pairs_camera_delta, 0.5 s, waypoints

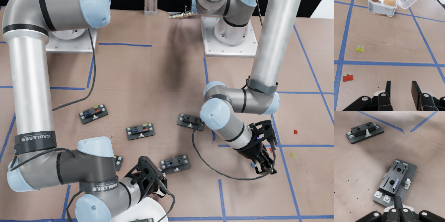R -10 200 783, 51 -7 86, 66 67 -34, 0. L 336 179 773, 70 58 42, -12 68 -73, 32. Camera 798, 6 -50 -86

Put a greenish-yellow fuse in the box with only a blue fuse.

R: position x=+0 y=+0 z=+0 grip=+1 | L: position x=+106 y=-37 z=+63 rotation rx=+14.5 ry=+13.7 rz=-2.3 grip=-1
